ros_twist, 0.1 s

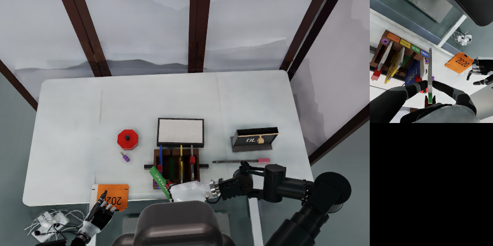R 221 -3 235, 23 31 -92, -61 78 11, 5, tips -28 137 180, -33 160 188, -34 130 137, -57 132 135, -75 133 133. L 266 266 113, 88 -19 43, 44 3 -90, 28, tips 48 128 182, 54 171 190, 48 129 136, 70 131 131, 89 132 128. Camera 1 -12 1275, 43 -2 -90, -1 -100 2

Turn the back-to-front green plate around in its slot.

right_twist: {linear: {x: 0.000, y: 0.000, z: 0.000}, angular: {x: 0.00, y: 0.00, z: 0.00}}
right_gripper: {position: 0.000}
right_thumb: {thumb_x: 0.000, thumb_y: 0.000, thumb_z: 0.000}
right_index: {index_x: 0.000, index_y: 0.000, index_z: 0.000}
right_middle: {middle_x: 0.000, middle_y: 0.000, middle_z: 0.000}
right_ring: {ring_x: 0.000, ring_y: 0.000, ring_z: 0.000}
right_little: {little_x: 0.000, little_y: 0.000, little_z: 0.000}
left_twist: {linear: {x: -0.179, y: 0.099, z: -0.155}, angular: {x: -0.20, y: 0.89, z: 0.69}}
left_gripper: {position: 0.034}
left_thumb: {thumb_x: 0.000, thumb_y: 0.000, thumb_z: 0.000}
left_index: {index_x: 0.000, index_y: 0.000, index_z: 0.000}
left_middle: {middle_x: 0.000, middle_y: 0.000, middle_z: 0.000}
left_ring: {ring_x: 0.000, ring_y: 0.000, ring_z: 0.000}
left_little: {little_x: 0.000, little_y: 0.000, little_z: 0.000}
